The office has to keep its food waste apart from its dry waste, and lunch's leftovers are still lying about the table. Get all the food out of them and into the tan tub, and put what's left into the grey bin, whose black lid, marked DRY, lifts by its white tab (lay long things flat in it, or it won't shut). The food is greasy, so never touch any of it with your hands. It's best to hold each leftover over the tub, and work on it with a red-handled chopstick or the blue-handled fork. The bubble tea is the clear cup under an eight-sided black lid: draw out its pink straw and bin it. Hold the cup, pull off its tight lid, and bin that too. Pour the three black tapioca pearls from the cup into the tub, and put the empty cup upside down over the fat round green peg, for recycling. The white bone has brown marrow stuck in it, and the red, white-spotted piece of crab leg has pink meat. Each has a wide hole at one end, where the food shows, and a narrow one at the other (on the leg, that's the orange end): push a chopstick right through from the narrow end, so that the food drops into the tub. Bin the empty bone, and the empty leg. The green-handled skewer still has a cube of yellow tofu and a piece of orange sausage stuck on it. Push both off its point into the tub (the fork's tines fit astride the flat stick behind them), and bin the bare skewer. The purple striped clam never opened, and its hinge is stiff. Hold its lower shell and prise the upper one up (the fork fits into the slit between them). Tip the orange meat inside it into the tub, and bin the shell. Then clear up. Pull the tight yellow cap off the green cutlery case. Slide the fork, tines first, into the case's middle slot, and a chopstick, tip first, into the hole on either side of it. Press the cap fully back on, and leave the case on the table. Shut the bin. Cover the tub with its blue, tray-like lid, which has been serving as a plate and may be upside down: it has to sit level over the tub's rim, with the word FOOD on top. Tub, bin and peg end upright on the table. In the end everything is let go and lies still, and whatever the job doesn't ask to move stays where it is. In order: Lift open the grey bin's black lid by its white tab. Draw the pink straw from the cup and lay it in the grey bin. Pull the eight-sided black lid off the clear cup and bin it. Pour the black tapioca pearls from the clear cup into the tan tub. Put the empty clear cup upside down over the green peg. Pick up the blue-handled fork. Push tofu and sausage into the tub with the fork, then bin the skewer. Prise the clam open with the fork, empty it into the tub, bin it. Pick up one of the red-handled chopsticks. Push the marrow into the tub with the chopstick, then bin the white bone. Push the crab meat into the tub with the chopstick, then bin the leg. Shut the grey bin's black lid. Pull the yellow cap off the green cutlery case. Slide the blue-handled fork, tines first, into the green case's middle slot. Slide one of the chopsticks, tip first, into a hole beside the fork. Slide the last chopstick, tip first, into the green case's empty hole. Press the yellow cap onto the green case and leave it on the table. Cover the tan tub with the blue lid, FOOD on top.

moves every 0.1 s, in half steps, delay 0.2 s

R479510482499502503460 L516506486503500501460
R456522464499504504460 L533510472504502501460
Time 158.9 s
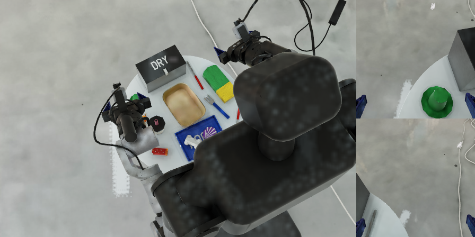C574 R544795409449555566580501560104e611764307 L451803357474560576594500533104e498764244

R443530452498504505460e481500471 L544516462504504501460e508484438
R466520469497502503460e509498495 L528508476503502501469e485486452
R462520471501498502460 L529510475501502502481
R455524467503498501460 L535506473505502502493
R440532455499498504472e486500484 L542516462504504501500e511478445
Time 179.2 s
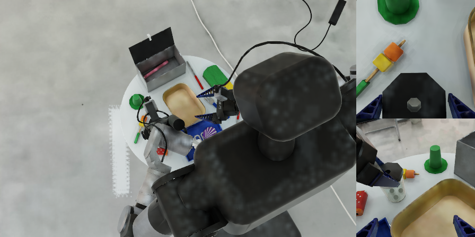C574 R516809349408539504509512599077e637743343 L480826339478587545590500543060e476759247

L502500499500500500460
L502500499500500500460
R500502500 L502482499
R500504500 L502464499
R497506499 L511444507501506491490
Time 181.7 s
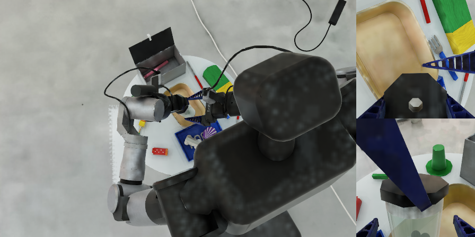C574 R506815349408539504509512599077e628749343 L503810352541584537587452513060e468757265

R488504502
R487504500
R491502499
R496500499
hold
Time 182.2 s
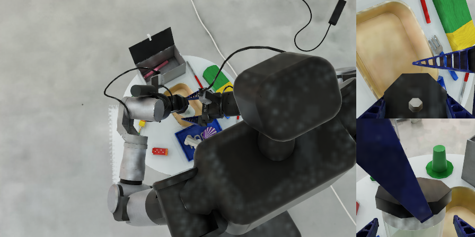C574 R504816349408539504509512599077e625751343 L503810352541584537587452513060e468757264

hold
R498500501500500500460
R500500500500500500460
R500500500500500500460
R501500502500500500460
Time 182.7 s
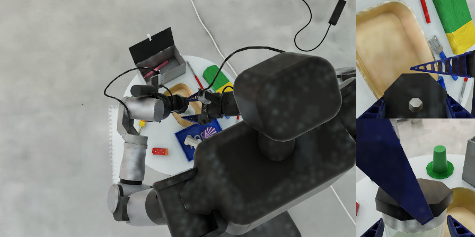C574 R503816349408539504509512599054e625751343 L503810352541584537587452513060e468757264

R501500502500500500460
R501500502500500500460
L492486501
L482470504
R501502504 L477460508
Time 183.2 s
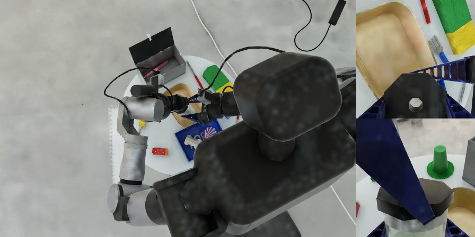C574 R503816349408539503508512599054e625751343 L503809351541584536587452513060e468756265

R504506505 L476460510
R499498498471512502490 L483476538509492501490
R499498498442524503490 L487486566515486501490
R497496499463514502490 L498496543508490499490
R497498499465514502490 L492496543509490501490
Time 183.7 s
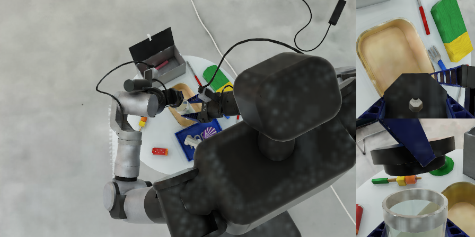C574 R504817349408540504518533593054e625750344 L498802359539582543586452514060e466755268

R497498497444524503490 L487496562514488504490
R499498498463516502490 L494496544509492501490
R499496498463514502490 L494496542508492504490
R497496499442524503490 L487496562513488506490
R498496501463516502490 L494494544510494503490
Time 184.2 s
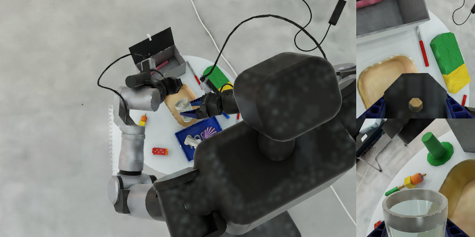C574 R504817349409540504531564570054e624749346 L496801370532579552586453518060e469756272

R499498498463516502490 L493500541506494506490
R497496497444524504490 L486502558510492511490
R497496499436528505490 L490508569510492511490
R497498499434528504490 L488518568507492514490
R499498498436526503490 L493530564505494515490
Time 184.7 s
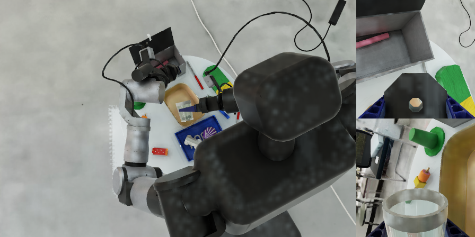C574 R503816349408540504540589524054e623748348 L492801385522575562588458520060e473756279

R500498500436526503490 L496536561505496515490
R499498498436528503490 L497546552505496513490
R497498499436528503490 L497550547505498513490e510484541
R497498499434528504490 L499554534501498510490e504482535
R497496499437526503490 L496552525499500509490
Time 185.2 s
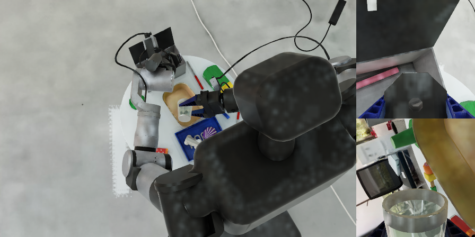C574 R504817349409540504535583458054e621747350 L491811400510574567592468522060e478754289

R497496497465514502490 L500534513
R497496497467514503490 L500530506
R497496499459518504490 L499530504
R499498496461516503490 L500534500501500502490e495492510
R497496497478510503490 L501518502e488490508
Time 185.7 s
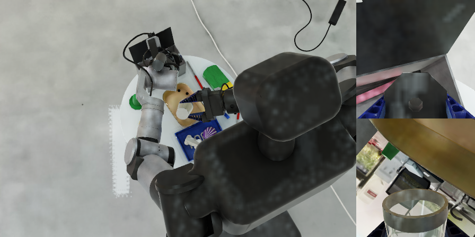C574 R504817349409540503522557421054e620747351 L490821403507575566593471523060e480751295

R497496499482508502490 L498516501
R497496499479510501490 L499516503
R497496497482508502490 L500518500
R499496496482508502490 L500514500
R499498496484506501490 L501512502e493490509
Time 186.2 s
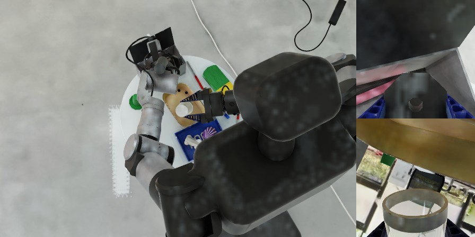C574 R504816350409540504514540409054e620747352 L490826403506574567593472523060e479750296

R497496497484506503490 L501512502e491490510
R497496499484506503490 L496512501
R497496499488506502490 L497508499
R497496499
R497496497
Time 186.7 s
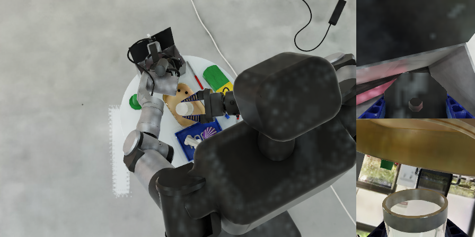C574 R504817350408540504508527404054e619747352 L490829404506574567593472523060e479749298

R497498497
R497498497
R499498496
R499498496
R499498496
R499498496
R499498496
R499498496
R497496499
R497496499
hold
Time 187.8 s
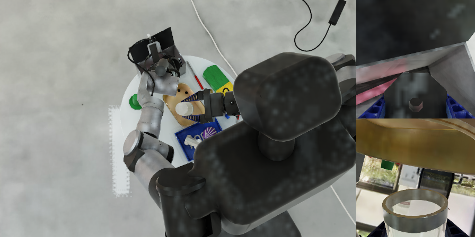C574 R504817349408540504508526404054e619747351 L490828404506574567593472522060e479749298

hold
hold
L500500500500500500514
L500500500500500500512
L500500500500500500510
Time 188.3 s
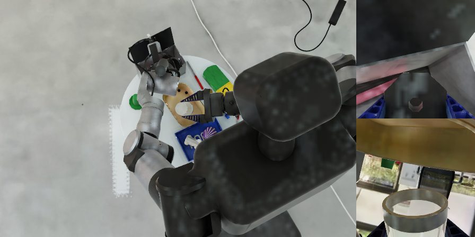C574 R503816349408539504508527404054e619747351 L490828404506574567593472522060e479749298

hold
hold
hold
L500472494
L500442487
L503430473502504499500
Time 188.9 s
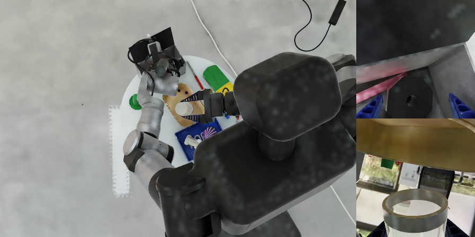C574 R503816349408539504508527404054e619747351 L490827403506575566593472523070e477749295

L507434459501506497500
L508452444501508497500
L511460441503510497500
L511472439501510497500
L511474441501512497500
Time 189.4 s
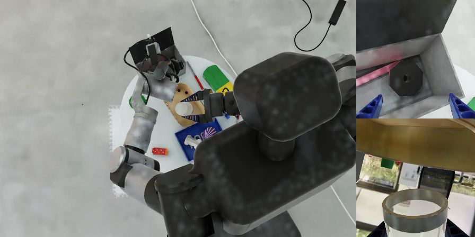C574 R503816349408539504508527404054e619747351 L491813391511574566594471518070e468751284

L512474437502514499500
L510476437500514500500
L514478438500516500500
L514478436501518502500
L516482435500516500500
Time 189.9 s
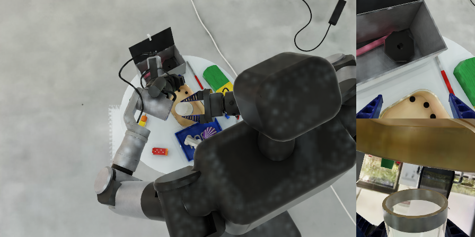C574 R503816349408539504508527404054e619747351 L494807376519574565595470506070e459749270

L518486435501516502500
L519490432499518504500
L521492433499518504500
L521494433499516504500
L522498435499516504500
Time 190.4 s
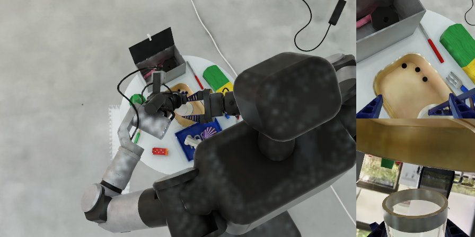C574 R503816349408539504508527404054e619747351 L497804359526574561596473492070e453745258

L521500444501514504500e501494455
L511500471501508502500e505502473
L511510483501504502500
L515516488501504504500
L518518485
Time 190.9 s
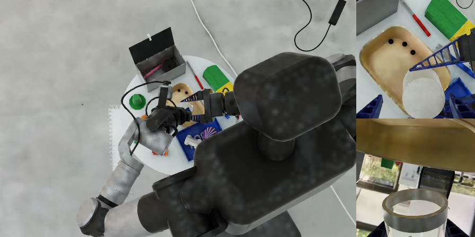C574 R503816349408539504508527404054e619747351 L501804348529575559596477482070e452743250

L513514500500504500500
L509514507
L506514511
L503512509
L503510509
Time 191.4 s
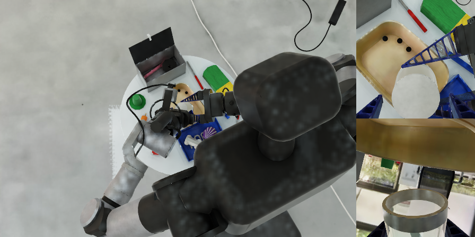C574 R503816349408539504508527404054e619747351 L504808347530575558595477480070e454745250

L503510509
L505510509
L503508508
L502504506
hold
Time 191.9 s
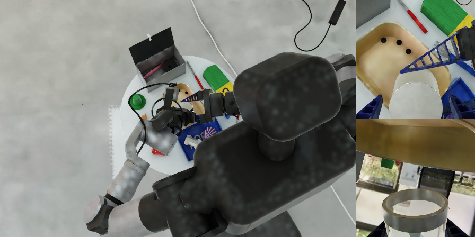C574 R503816349408539504508527404054e619747351 L505811349530575558595477480070e455747251

hold
hold
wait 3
L500500500500500500460
L500500500500500500460
L500500500500500500460
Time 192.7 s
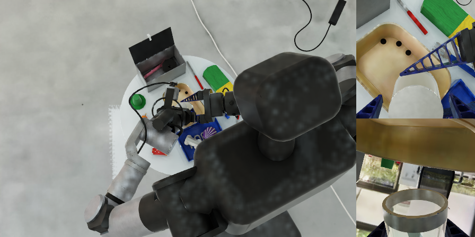C574 R503816349408539504508527404054e619747351 L505811349530575558595477480054e456747252

L500500500500500500460
L499500498500500500460
L499500498500500500460
hold
hold
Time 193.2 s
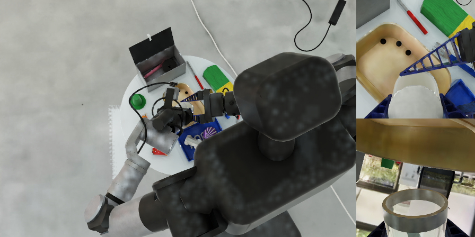C574 R503816349408539504508526404054e619747351 L505811349530575558595477480050e456747252

hold
hold
R501500502500500500527
R501500502500500500527
R501500502502500499523
R501500502502498499505
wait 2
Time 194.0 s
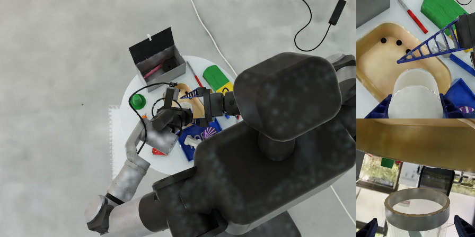C574 R503816349408539503508526404079e620747351 L505811349530575558595477480050e456747252

hold
R528490501
R555478500
R570472495
R542480494
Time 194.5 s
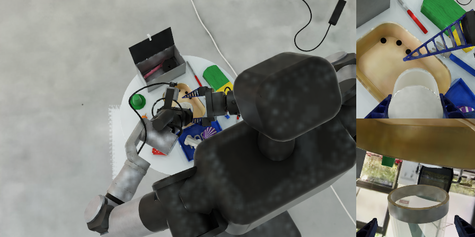C574 R509814350408540503508527404079e623745352 L505811349530575558595477480050e455747252

R518496498507496495500 L472500512495500504490
R508504499518492492500 L445500523491500510490
R511506502520490491500 L426500532490500514490
R511506500518490492500 L430500529489502512490
R512506504522490490500 L425500528489500512490
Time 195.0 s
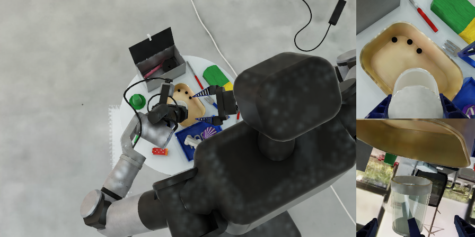C574 R515813349410544503514536408079e631741352 L497811352527580554596481480050e452744257

R510506503519490489500 L428500529489500512490
R511508502519490489500 L430500529489500512490
R510506503522490490500 L428498529488500513490
R511506502520490491500 L429500527488500513490
R509504501518490492500 L430500529489500512490
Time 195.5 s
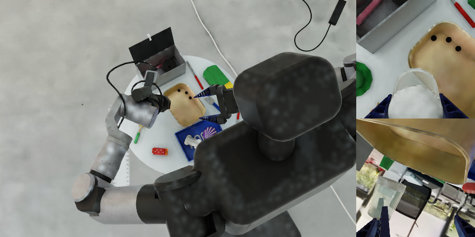C574 R518815350414552504528552419079e634741348 L480811359519588544597489480050e448738268

R510506503522490490500 L431504526489500512490
R511506500520492491500 L435502525489500512490e506492540
R511506502521490488500 L443518520491500510490
R514508504529486486500 L448530520492498507490
R512506504530486488500 L466548512493498505490
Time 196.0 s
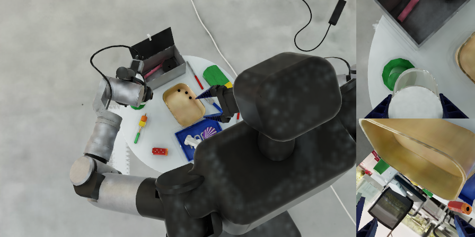C574 R521817351419559506541563434079e637743342 L464812365510593536598497479050e448735278

R511506500521488488500 L487552505
R509506501518490490500 L497550497
R504502501509496497500 L497528497
R504502499508496497500 L499522496
R504504499509496495500 L497524499
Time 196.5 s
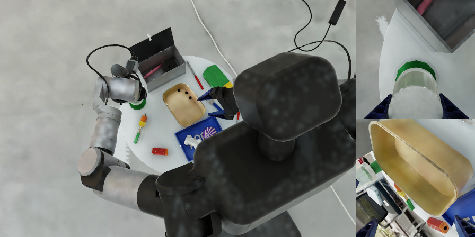C574 R524818352424564511552570452079e639745338 L460822367508594533598499479050e452738283

R504502499509496495500 L499528496
R504502499508496497500 L499524496
R504502501508496497500 L499518498
R504504499505498496500 L499516498
R502502499503498497500 L499516498
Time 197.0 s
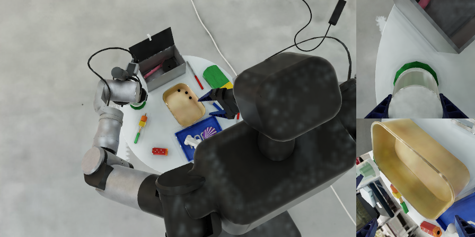C574 R525819352426566513556572460079e639746337 L459827367508594534598499479050e454739284

R502502499504498499500 L499516496
R503502501506496498500 L499516496
L499510498
L499504498
hold
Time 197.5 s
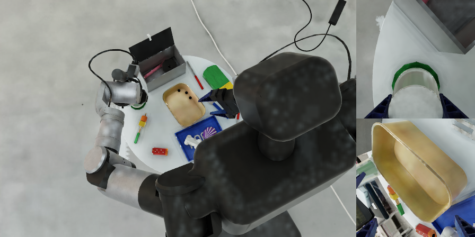C574 R525819352426566514558572463079e639746336 L460830367508594533598499480050e455740284

hold
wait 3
R500500500500500500460 L497502499500500500519
R500500500500500500460 L497502499500500500519
R500500500500500500460 L499502498500500500517
R500500500500500500479
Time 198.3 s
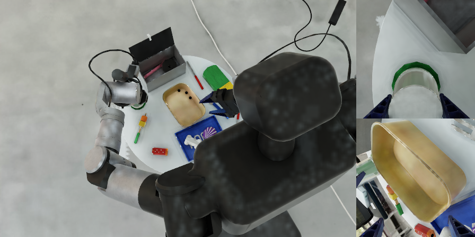C574 R525819352427566514559572463047e639746337 L459830367508594534598499479065e455740284

R500500500500500500491
hold
hold
hold
hold
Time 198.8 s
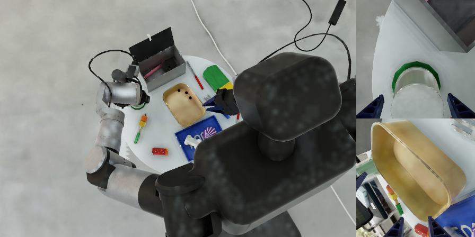C574 R526819352427567514560573466026e640746335 L459830366508594533598499479068e454740283

R513504495514494493500 L499482498
R529506492527488486500 L499464496
R530506488529486486500 L501458491503498501500
R527506493529486486500 L503462484506496504500
R523508494529486486500 L504474469511496507500
R520510495529486486500 L505480460514496510500
R516510497529484486500 L506488445518496511500
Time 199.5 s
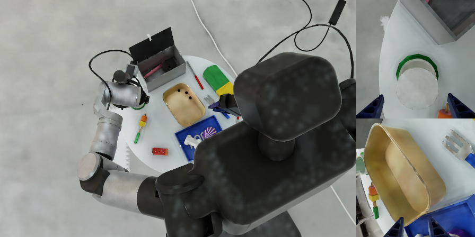C574 R532821352433571524571570493026e641747330 L459822363504593538598503483068e450738275

R512512498529484486500 L508490442522498509500
R509512501530486488500e493514468 L505498435523502507500
R506512500529486486500e491516467 L502496440525504506500
R508516504528486484500 L497502437524506502500
R502514506529486486500 L499504443523510500500
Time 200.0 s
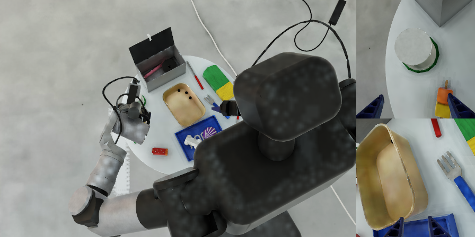C574 R535824353439571535579557523026e641749324 L458820349495583556598515485068e448738252

R504516505531486485500 L494510445523510498500e515484416
R506516504529484486500 L497512448523512492500e514482432
R510516503528484484500 L491518450519510489500
R510514505530486483500 L490522453517510488500
R513514502529486486500 L498528456514512485500
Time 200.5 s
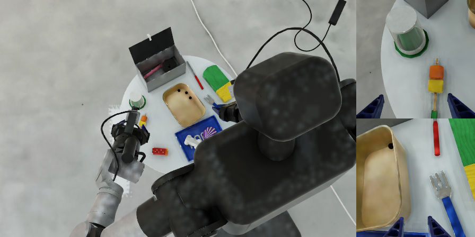C574 R536826356442567547580535549026e638752320 L459821336506568573597514479068e449733234

R517516500527486486500 L498532458509512484500
R512512498516490490500 L496522476506508492500
R509510497516490490500 L496522482504506492500
R513508502522488490500 L502520487504506488500
R513510495514492491500 L497520484502504493500
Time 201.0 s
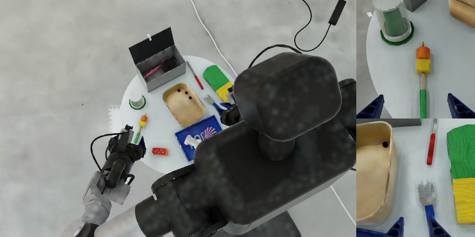C574 R539828358443561555576514563026e637753316 L460826329521559578596504471068e446729235

R509514497510494492500 L495516493501504497500
R505512502511494494500e495504480 L501516497501502496500
R506514500507496495500e495504480 L500514500
R504514501 L501512502
R500514500 L499508504
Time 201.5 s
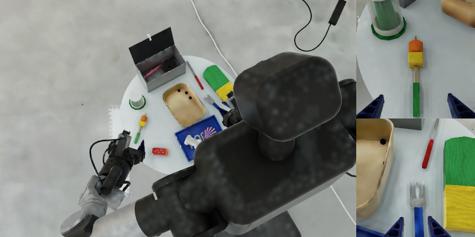C574 R541831358443558559572501569026e637754313 L460831326526557578595500468068e445731239

R498514501 L499508504
R497512503 L499508504
R497506503 L499506504
hold
hold
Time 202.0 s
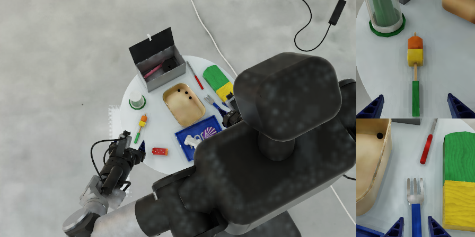C574 R541833359444558559572500569026e635754312 L460833327526557578595500468068e446732241

hold
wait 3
R497510503 L501506502500502500462
R496520506503500501500 L503512503502502499462
R496524506 L502516506500500500475
R497526503 L501516504500500500494
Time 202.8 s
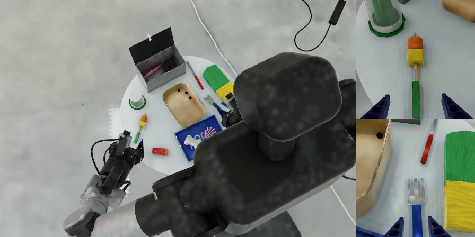C574 R540835360443557559572501569026e634755312 L460834328527557578595500468037e446733242

R496524506 L500518506
R496522508 L500522506
R499514504 L499516504
R499510503 L499512503
R498508501 L501512502
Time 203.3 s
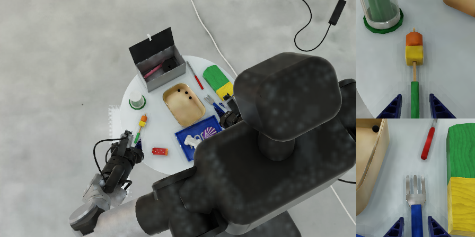C574 R539840361443557559572500569026e631757311 L460838329527556578595500468031e448737245

R499508503 L501512504
R499508503 L501512504
R499508503 L499512504
R498508501 L499512504
L499508503
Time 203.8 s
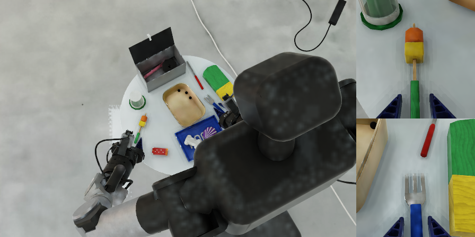C574 R538842361443557559572500569026e629758311 L461841330527556578595500468031e449739246

hold
hold
hold
hold
R500500500500500500473 L500500500500500500470
R500500500500500500473 L500500500500500500470
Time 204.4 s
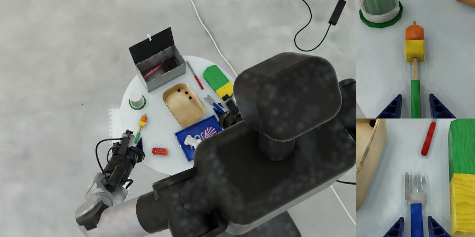C574 R538843361443557559572500569026e629758311 L461842330527557578595500468031e450741247

R500500500500500500486 L500500500500500500483
R500500500500500500489 L500500500500500500492
R500500500500500500489 L500500500500500500492
R500500500500500500489 L500500500500500500492
R500482500 L500492500
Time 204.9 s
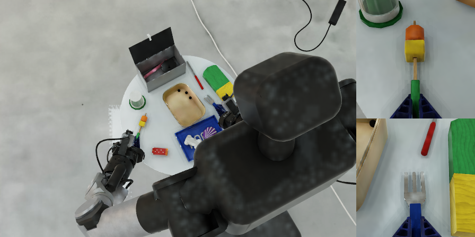C574 R538843361443557559572500569011e629758312 L461842330527557578595500468009e450740247

R500464500 L500486500
R495452498492502501490 L498484501
R492448494483506500490 L500484500
R480438496475508502490 L500482500
R473434497470510504490 L501480502
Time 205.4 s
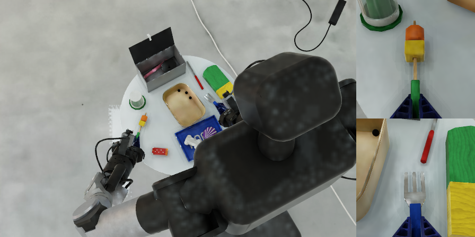C574 R538835361445561557574504567012e632756316 L461840330527557578595500467009e449738246

R472436497468510505490 L504478505501500502492
R472440497468512505490 L508478504499500504492
R476446498467512503490 L513474506499500504492
R476448498467512503490 L515472507499502504492
R477450500467512503490 L516472509500502506492
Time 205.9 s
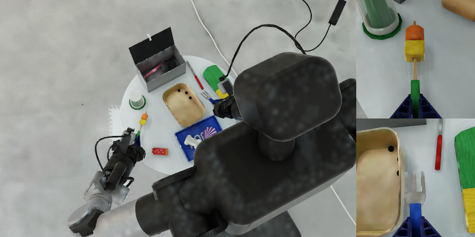C574 R532821358449575541580526554012e631754327 L462835330525558577594502467009e447735242

R475452496467512503490 L518472509501502508492
R473456497467512503490e465506523 L523470511501500508492
R475460494467512503490e464508519 L525468512499500509492
R477466495467512503490 L531470515499502509492
R477468495466512501490 L531470517500504511492
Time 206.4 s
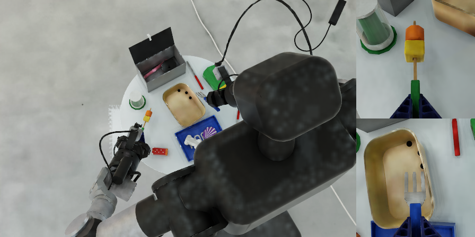C574 R526810356450584521585542534012e624754336 L467829332522561576594509466009e448734237

R479472495466512501490 L531474517500502511492
R479476495466512501490 L533474516500502511492
R481482494466514501490 L534478513500502511492
R479484495466514501490 L533480516500502511492
R481488494465512502490 L533484516498502511492
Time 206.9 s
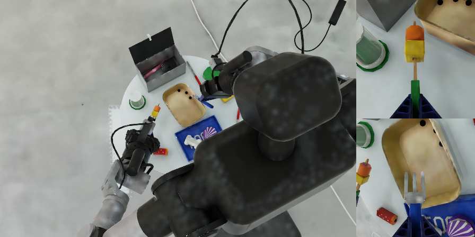C574 R520803354450586499586550509012e616755342 L475823336517564575591518463009e453737232

R482492496465512502490 L534486518498502511492
R483498495466514501490 L536490517500502511492
R483500493466512501490 L536492517500502513492
R483504495464512500490 L535496515498502513492
R484506497464512500490e470506498 L538498517498502511492
